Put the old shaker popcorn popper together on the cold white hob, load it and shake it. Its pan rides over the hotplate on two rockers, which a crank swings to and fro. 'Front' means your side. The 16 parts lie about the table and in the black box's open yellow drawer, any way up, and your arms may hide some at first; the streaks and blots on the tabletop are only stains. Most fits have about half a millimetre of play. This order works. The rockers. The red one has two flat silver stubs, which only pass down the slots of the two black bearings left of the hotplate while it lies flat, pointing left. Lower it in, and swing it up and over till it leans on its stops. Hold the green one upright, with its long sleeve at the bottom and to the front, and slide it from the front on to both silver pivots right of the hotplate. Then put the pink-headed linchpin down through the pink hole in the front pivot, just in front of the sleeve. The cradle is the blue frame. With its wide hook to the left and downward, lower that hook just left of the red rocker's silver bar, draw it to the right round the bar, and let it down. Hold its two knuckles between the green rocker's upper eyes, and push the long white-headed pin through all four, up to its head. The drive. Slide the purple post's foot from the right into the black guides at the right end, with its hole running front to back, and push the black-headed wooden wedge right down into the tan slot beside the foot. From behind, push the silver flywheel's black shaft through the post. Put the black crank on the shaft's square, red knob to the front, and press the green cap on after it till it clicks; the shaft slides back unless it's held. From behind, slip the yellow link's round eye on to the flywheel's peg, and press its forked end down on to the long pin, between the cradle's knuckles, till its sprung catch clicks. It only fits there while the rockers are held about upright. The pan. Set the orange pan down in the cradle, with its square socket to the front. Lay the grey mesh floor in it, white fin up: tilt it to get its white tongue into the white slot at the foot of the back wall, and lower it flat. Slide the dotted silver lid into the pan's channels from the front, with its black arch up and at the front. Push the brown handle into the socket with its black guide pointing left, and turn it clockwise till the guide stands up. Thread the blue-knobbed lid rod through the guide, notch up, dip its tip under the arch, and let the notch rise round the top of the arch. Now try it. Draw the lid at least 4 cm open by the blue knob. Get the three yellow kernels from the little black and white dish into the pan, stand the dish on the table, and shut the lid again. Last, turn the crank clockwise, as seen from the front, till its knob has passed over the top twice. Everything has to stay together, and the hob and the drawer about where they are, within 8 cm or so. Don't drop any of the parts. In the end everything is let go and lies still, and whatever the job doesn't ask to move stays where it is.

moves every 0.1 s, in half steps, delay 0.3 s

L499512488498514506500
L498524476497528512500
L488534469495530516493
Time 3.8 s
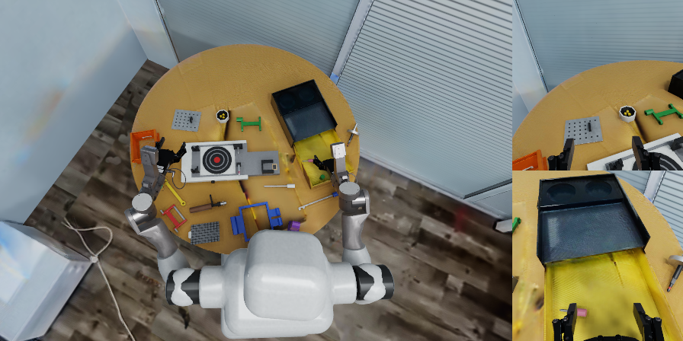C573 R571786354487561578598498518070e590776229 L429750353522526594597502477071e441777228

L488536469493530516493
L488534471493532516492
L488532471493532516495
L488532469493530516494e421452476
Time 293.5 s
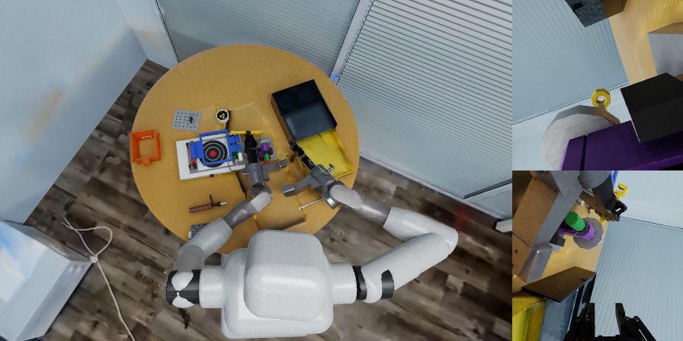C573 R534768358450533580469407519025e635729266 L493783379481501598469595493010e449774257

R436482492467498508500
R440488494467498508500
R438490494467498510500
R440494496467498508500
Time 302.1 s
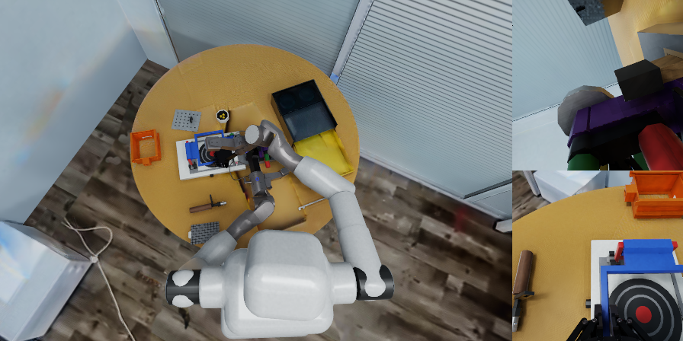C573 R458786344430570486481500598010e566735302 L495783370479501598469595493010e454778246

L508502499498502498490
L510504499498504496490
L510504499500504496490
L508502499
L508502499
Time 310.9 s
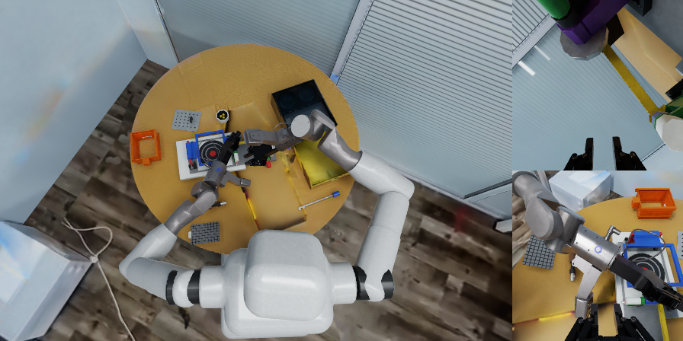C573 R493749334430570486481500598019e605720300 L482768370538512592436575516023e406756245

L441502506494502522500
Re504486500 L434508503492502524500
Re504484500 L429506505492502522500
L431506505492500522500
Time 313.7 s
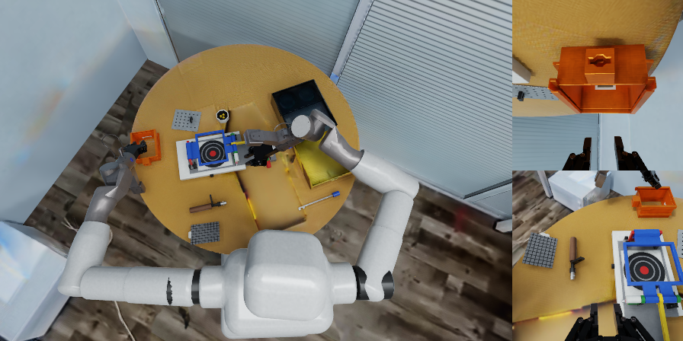C573 R493750334431571486481500598019e606716300 L383782365493568573401505486027e386718238

L480522493
L488524493
L492524493
L492520493496500502500
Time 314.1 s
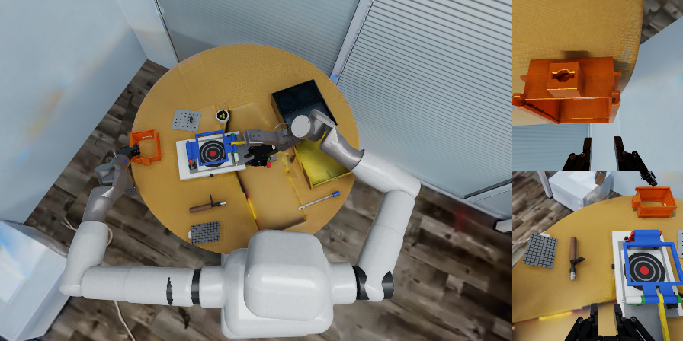C573 R493750334431571486481500598019e606715300 L376786363489570571402502482027e386718238

L492520495
L494518496
L494518496
L496512496
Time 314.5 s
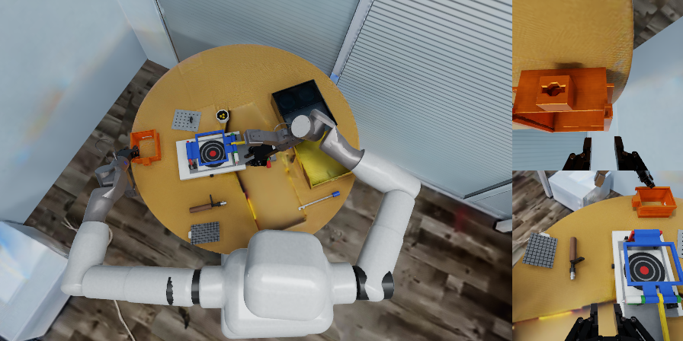C573 R493750334431571486481500598019e606715300 L374789363488570570402501482027e387719238

L498510496
L500506496
L500504496
L500504496
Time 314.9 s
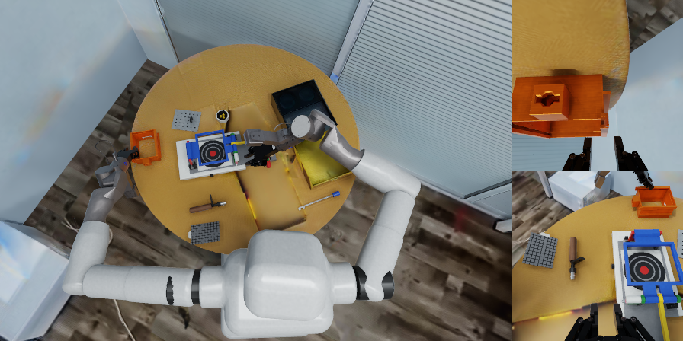C573 R493750334431571486481500598019e606715300 L373791362488570570402501482027e387720239

L500504498
L500504498
L500504498
L500504496
L500504496
L500504498
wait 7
L497510510500498500494
L495520520500498500494
L496522522500498498495
L497512514
L497508512
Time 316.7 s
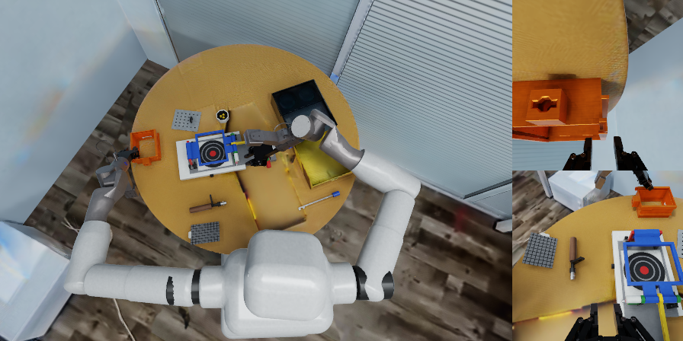C573 R493750334431571486481500598019e606715300 L373793363487571569402500482024e387722240

L497508512
L499510512
L497510512
L500506506
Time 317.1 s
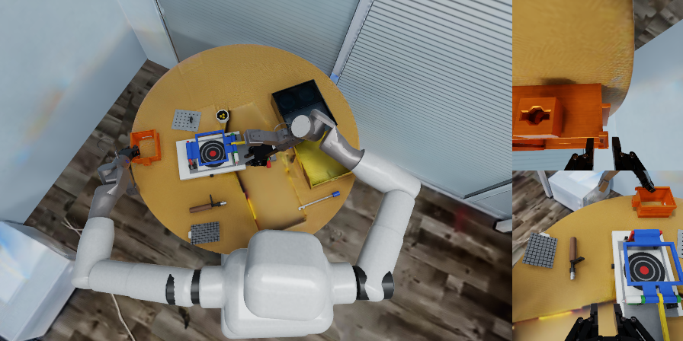C573 R493750334431571486481500598019e606715300 L372796366487571569402501481021e389726243

L500506506500500500492
L497508510500500500492
L499508508500500500494
L500502504500500500485
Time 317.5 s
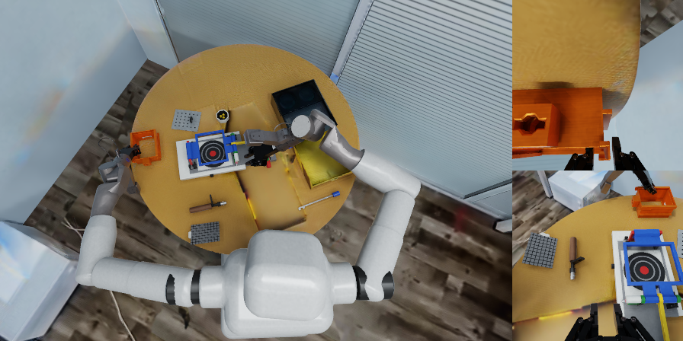C573 R493750334431571486481500598019e606715300 L372798368487571569402501481020e390728245

L500500502500500500486
L500498502500500500492
L500498500500500500492
L500500500500500500492
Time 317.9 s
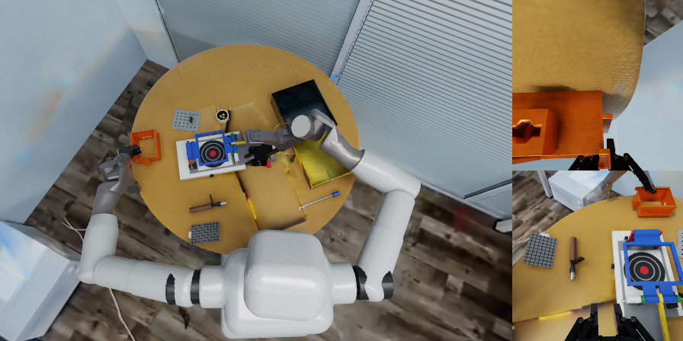C573 R493750334431571486481500598019e606715300 L372799369487571569402501481008e390729246

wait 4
L504478500
L510458501
L528434508
L541420513502500498492
L565418515502500494492
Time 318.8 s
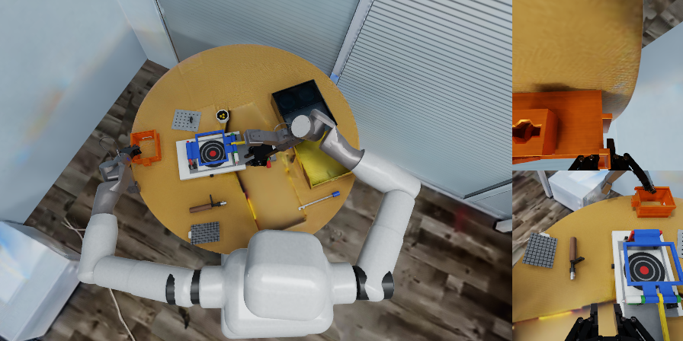C573 R493750334431571486481500598019e606715300 L372798368487572568402500481009e390729246

L579418516502500494492
L581432512
L573442511502504498492
L566454507
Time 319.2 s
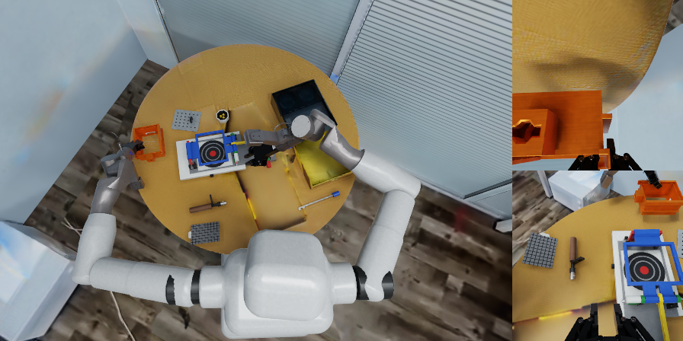C573 R493750334431571486481500598019e606715300 L381786369488573567402502480009e389726245

L568454507500502498492
L570456505
L572456505502502496492
L572460501
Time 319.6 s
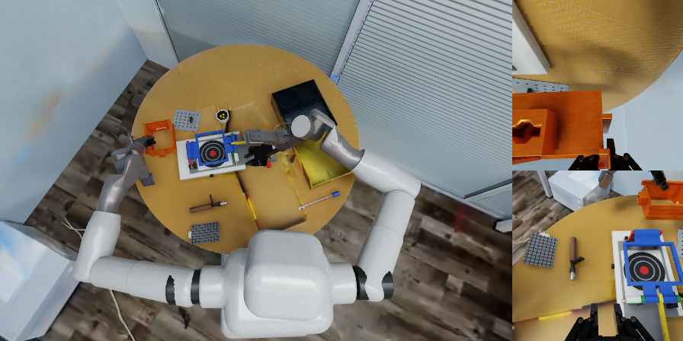C573 R493750334431571486481500598019e606715300 L395777369489575566402503480009e389726246

L572462499
L574466499502504500492
L574470497
L577476493
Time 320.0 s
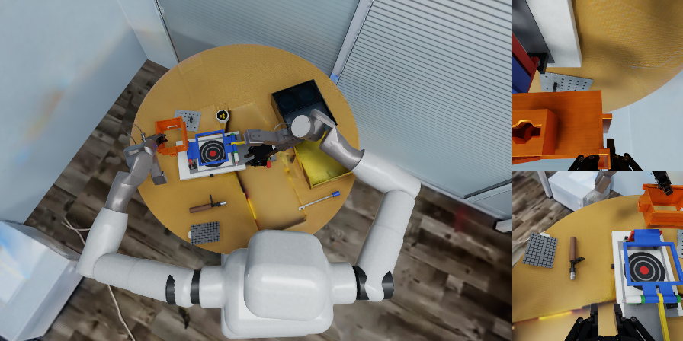C573 R493750334431571486481500598019e606715300 L408771369490576565402504480009e390728249

L575480493
L575490491504502502492
L573498489506502504492
L571504487
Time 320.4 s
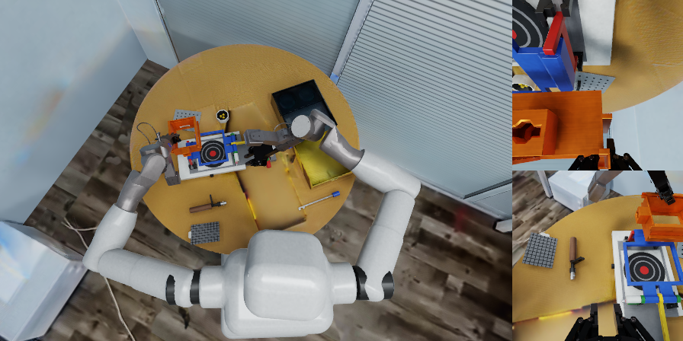C573 R493750334431571486481500598019e606715300 L422767367491576565402504481009e393731253

L545502491
L533506492504502500492
L527510492e500496502
L531514490502500502492e500494506
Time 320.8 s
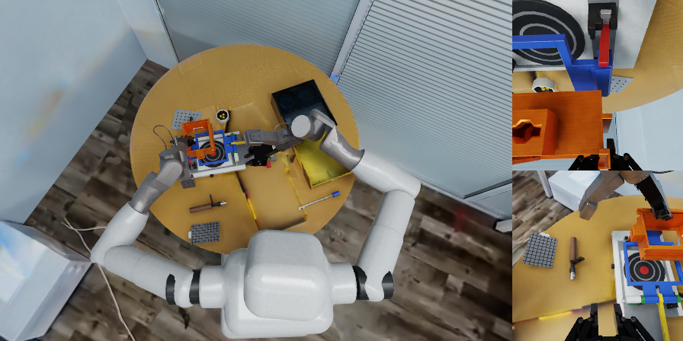C573 R493750334431571486481500598019e606715300 L434768365489574566402502482009e395735256

L523508494
L518504497
L516502497504500500492
L514502497
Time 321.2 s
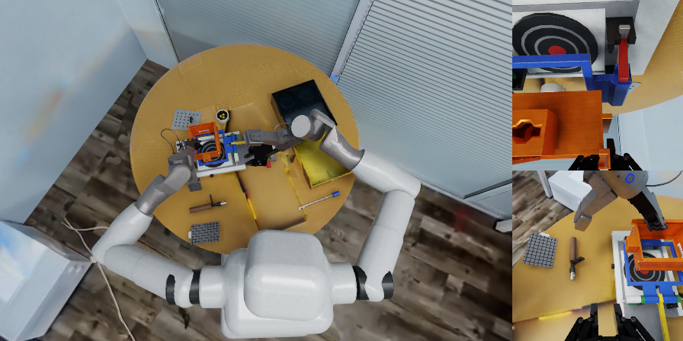C573 R493750334431571486481500598019e606715300 L440771363488573567402501482009e396735257

L516504495
L514504497502500502492e498490506
L512502497e496486506
L506496500
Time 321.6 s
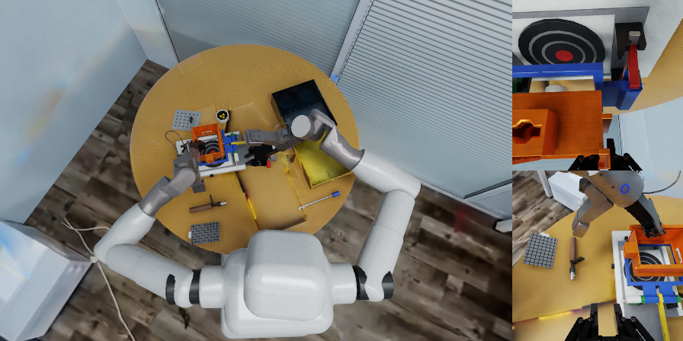C573 R493750334431571486481500598019e606715300 L443772362488572568402501482009e396736258

L502494502
L502494502
L500494502
L500494502
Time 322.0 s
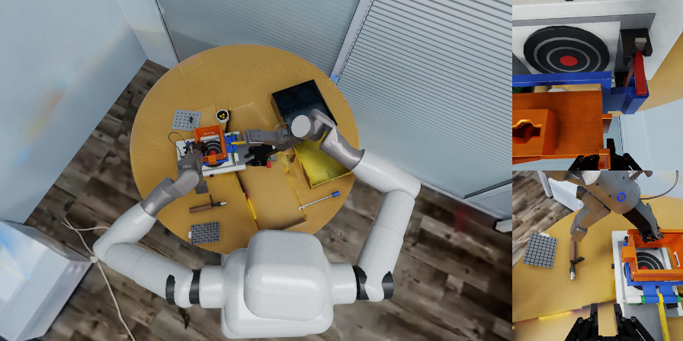C573 R493750334431571486481500598019e606715300 L444773362487572568402500482009e396735259

L500492502
L500492502
L500494502
L500494502
L500494502
L500494502
L500494502
L500494502
L502500500
L502508500
L502512498
L502514498
L500512498
L500516498e496490500
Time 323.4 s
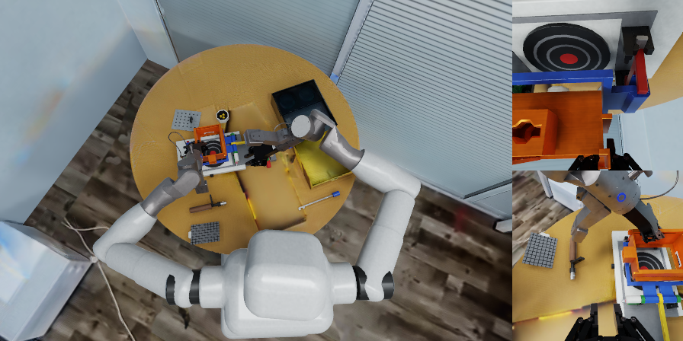C573 R493750334431571486481500598019e606715300 L444773362487571569402500481009e396735258

L500520498e496490500
L498514500
L498508500
hold
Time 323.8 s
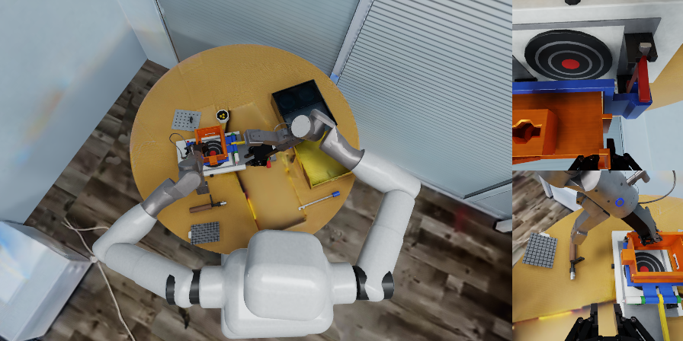C573 R493750334431571486481500598019e606715300 L445776362488571569402501482009e396735258

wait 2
L498508500
L500512500
L502516500502500500492
L502516498
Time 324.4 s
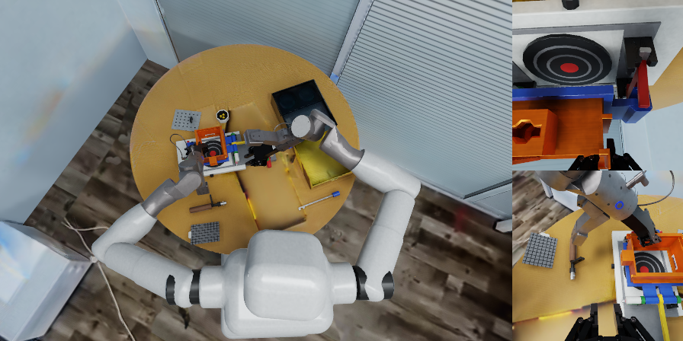C573 R493750334431571486481500598019e606715300 L445777362487571569402500482009e396734258

L502518496
L500510498
L500506498
hold
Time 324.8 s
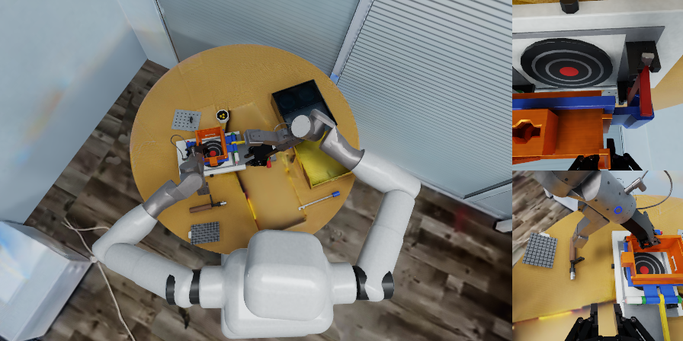C573 R493750334431571486481500598019e606715300 L445779362487570570402500482009e396735258

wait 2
L502502498498500500514
L502502500498500500509
L500502500500500500507
hold
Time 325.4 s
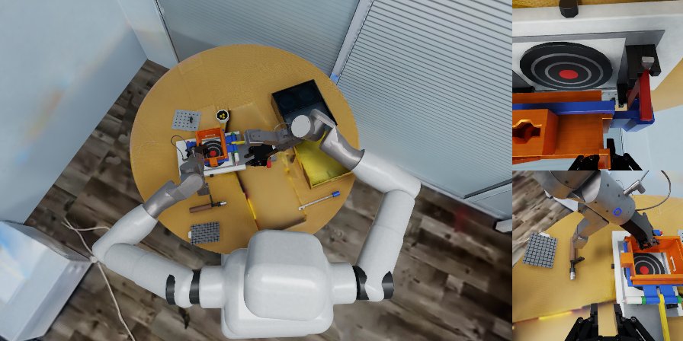C573 R493750334431571486481500598019e606715300 L445780362487570570402500482009e396735258

hold
hold
hold
hold
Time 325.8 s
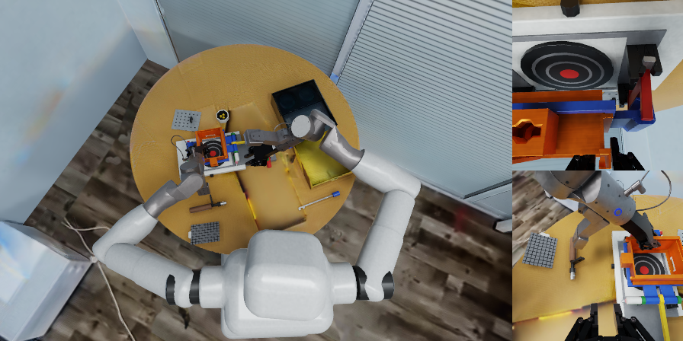C573 R493750334431571486481500598019e606715300 L445780362487571570402501481017e396735258

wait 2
L503484492
L503470484
L504456476498502498500
L502454470496502496500
L497456462490506493500
L495462454485508491500
L490470447481508487500
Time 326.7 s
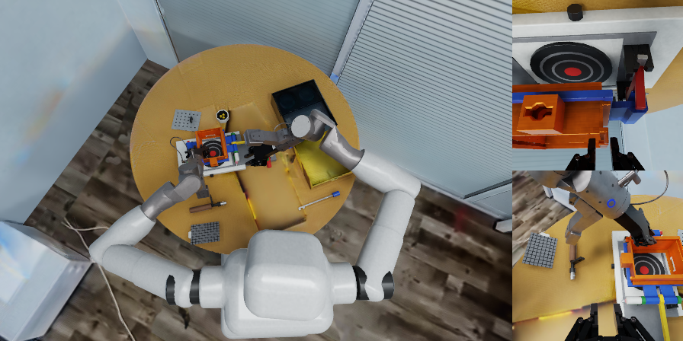C573 R493750334431571486481500598019e606715300 L446775358489573568402501482017e394732256

L490478441477510482500e473440458
L486488439475508480506e475440454
L484492441475506482506
L484498439475504480507
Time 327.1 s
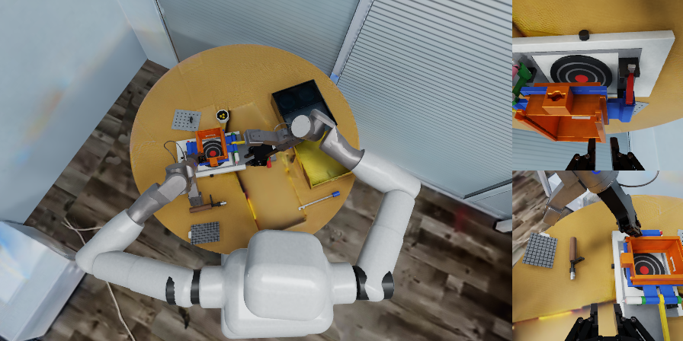C573 R493750334431571486481500598018e606715300 L446770346501582557401509488017e390724250

L484498439475502478500
L482506437475498478505
L482510437476496476500
L485514433474496476505
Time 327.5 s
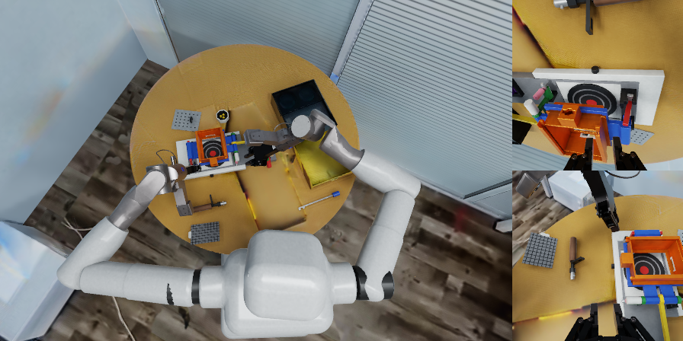C573 R493750334431571486481500598018e606715300 L445769333517590540403523491024e386714241

L483518431474494476500
L485520431476490476500
L483522429476488476500
L487516455485492487500
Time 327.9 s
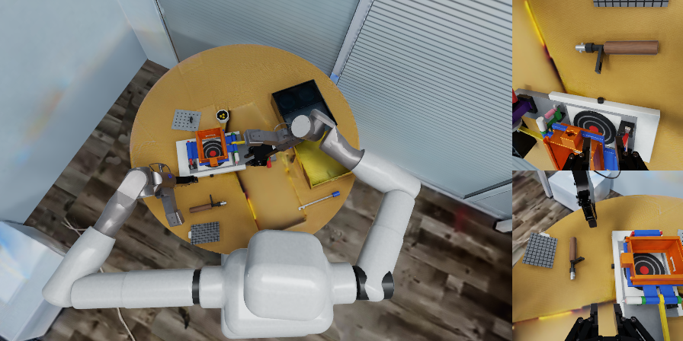C573 R493750334431571486481500598018e606715300 L444771319534591525409538484030e385705232

L487520455487490487505
L494522441483486479505
L490522449485490487500
L489522451487488487500
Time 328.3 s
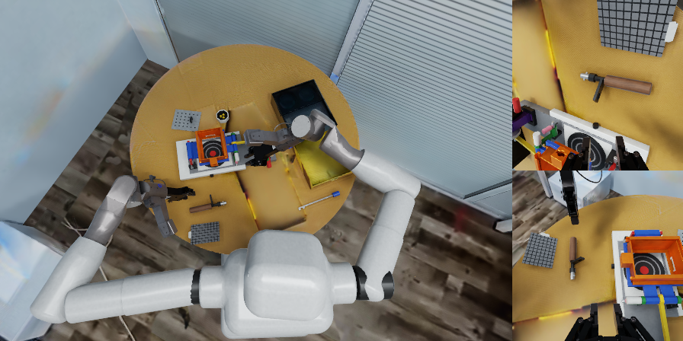C573 R493750334431571486481500598018e606715300 L442774308545588515416548474031e386697224

L492526443487484483500
L490526447487486487500
L494526447489486487505
L494530441489482483505
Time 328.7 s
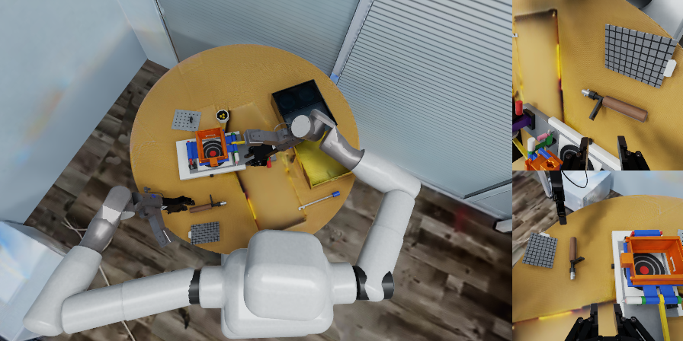C573 R493750334431571486481500598018e606715300 L441777298555583512425555462035e388691219

L494528445489484487500e513472487
L492532447491482489500e511476489
L494536443493480487500
L494536441491482487500
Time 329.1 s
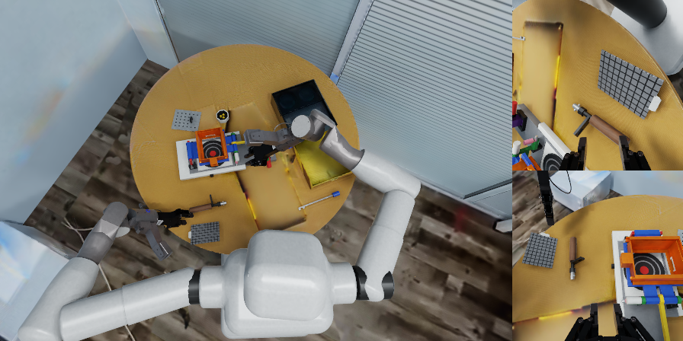C573 R493750334431571486481500598018e606715300 L441782288562578512435559452039e390686215

L496522466494490494500
L494520475496490496500
L494520475498488496500
L494522474496490496500
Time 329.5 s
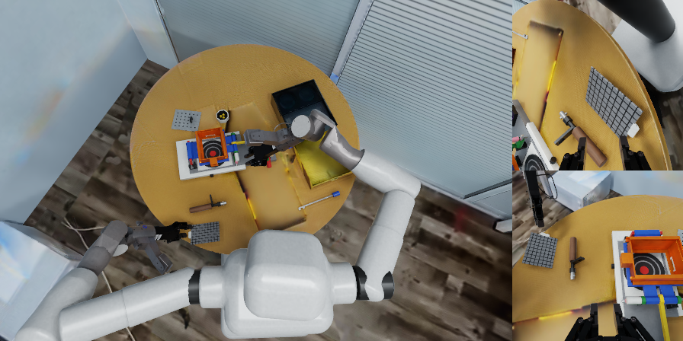C573 R493750334431571486481500598018e606715300 L440789277567573516447561441040e392682212

L496518478496492498500
L495516484498494498500
L497512486498494498500
L495512488
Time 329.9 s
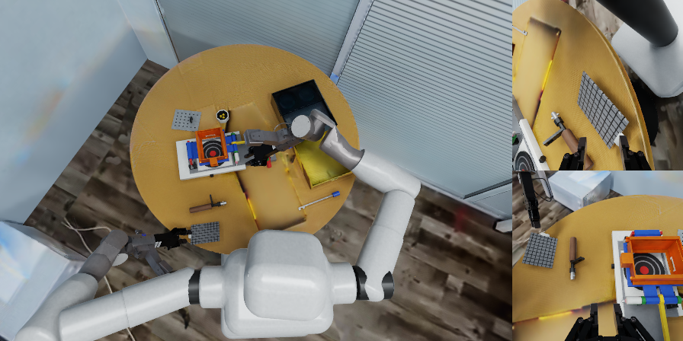C573 R493750334431571486481500598018e606715300 L439792273568571519453562437040e393682212

L497512488498496498500
L497512488500494498500
L497510490
L497506492
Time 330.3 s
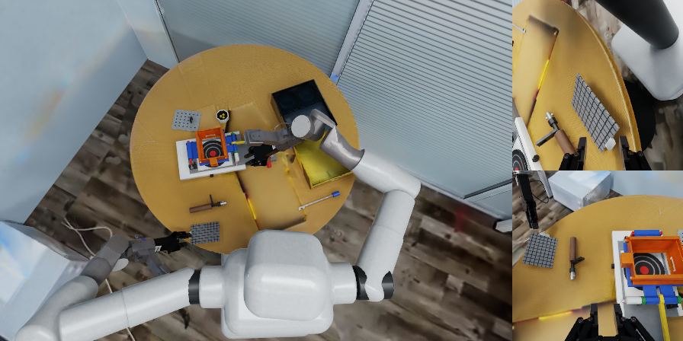C573 R493750334431571486481500598018e606715300 L439794270568570521456562435040e393682212

L496504498e499496510
L496502500e499496510
hold
hold
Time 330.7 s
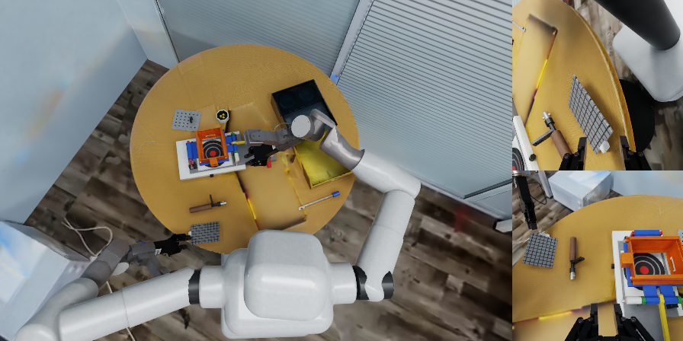C573 R493750334431571486481500598018e606715300 L439796268568570523458563434040e393682212

hold
L510512505500500500493
L518520507498500500493
L522522506498500500495
L516512501
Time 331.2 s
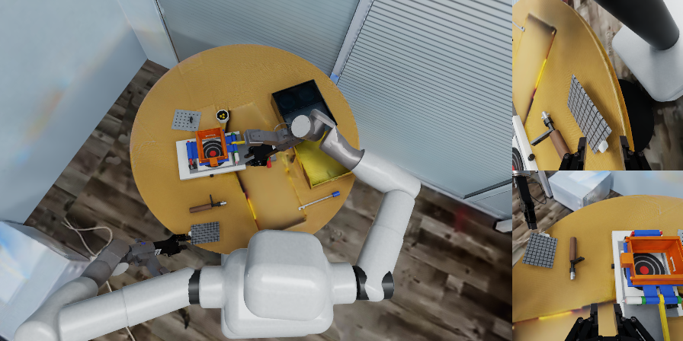C573 R493750334431571486481500598018e606715300 L438796268568570523458562434039e393682213

L514510499
L512512501
L514512501
L514512501
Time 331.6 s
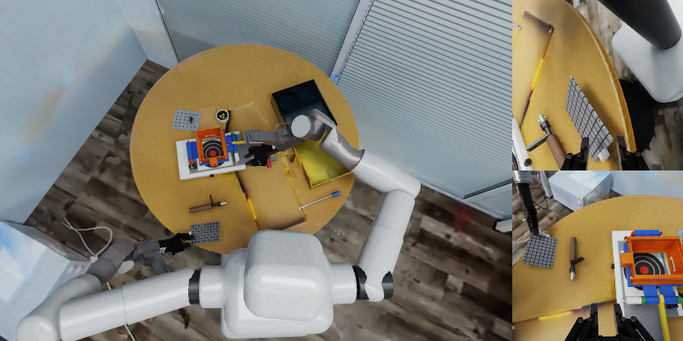C573 R493750334431571486481500598018e606715300 L441799270568570523458562434033e391684215

L514510501498500498492
L514510501500500498492
L508508501500500500494
L504504498498500500473
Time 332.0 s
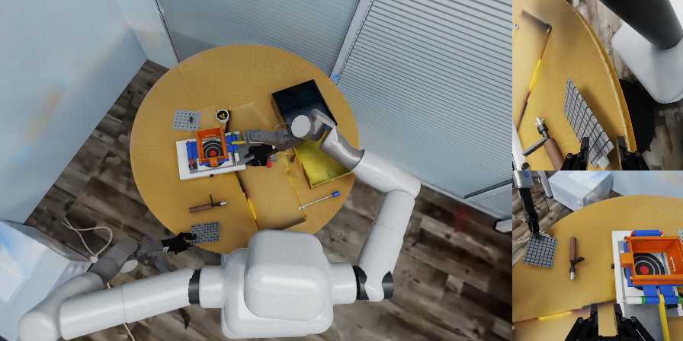C573 R493750334431571486481500598018e606715300 L443802270567570523458562434033e390686216

L502502498498500500474
L502502496500502500480
L500504496500502500481
L500504496500500500481
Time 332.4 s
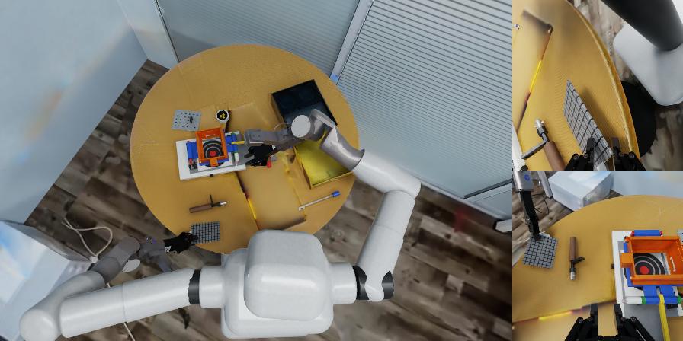C573 R493750334431571486481500598018e606715300 L445802271568570523459562434020e390687217

L498504496
L496504496
L496504496
L496504496
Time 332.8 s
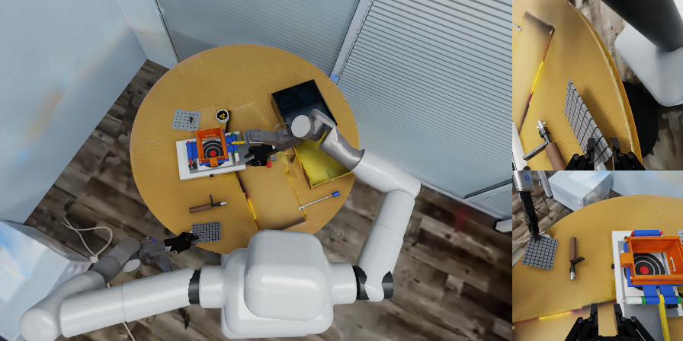C573 R493750334431571486481500598018e606715300 L445802271569569523459563434019e389687217

L496504496
L496504496
L498504496
L498504496
L498504496
L498504496
L498504496
L498504496
L498504496
L500492498
L502482500
L506474504
L509470509
L511468509500502500484
L513466509500502500485
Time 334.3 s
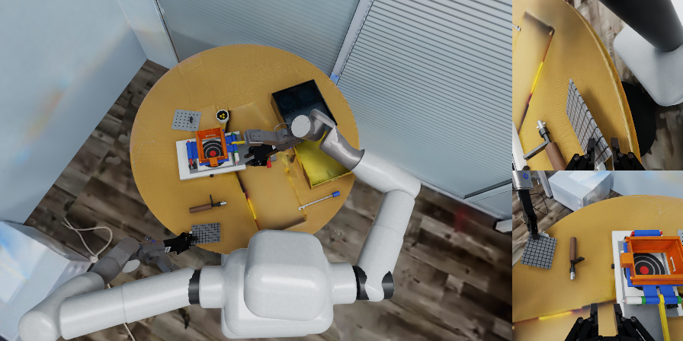C573 R493750334431571486481500598018e606715300 L445801270568570522458562433018e390686216

L515464513502500500487
L517464513502500498488
L519462513502502498490
L517460511500502500492
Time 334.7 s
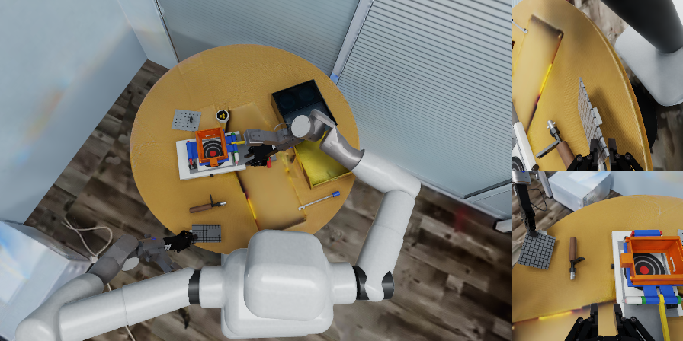C573 R493750334431571486481500598018e606715300 L446796271568570522458561433012e392683214

L515456509500500500494
L511452509
L509466509
L508484507
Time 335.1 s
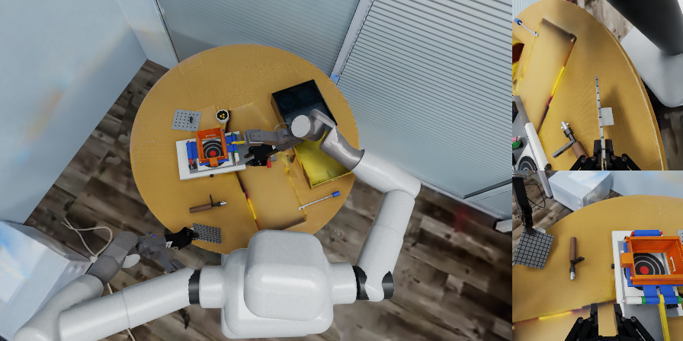C573 R493750334431571486481500598018e606715300 L449788273568570522458561433004e394679211

L508492505
L508492505
L506492504
L506492504
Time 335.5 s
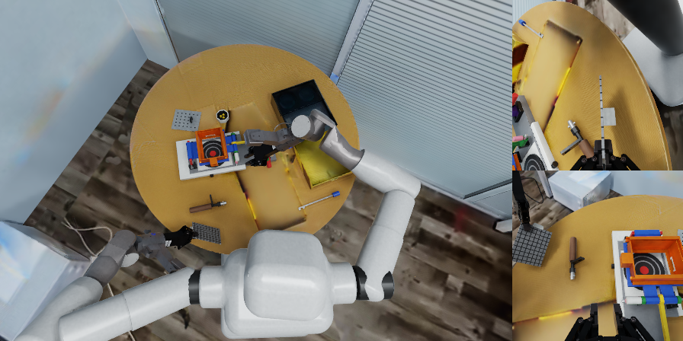C573 R493750334431571486481500598018e606715300 L450784274567571522458561433003e397676209

L506492504
L508492507
L508492507
L506496504
L504496502
L504496502
L504496502
L504496502
L504496502
L504498502
L504498502
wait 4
R502504496489508507500 L509496513489496491498
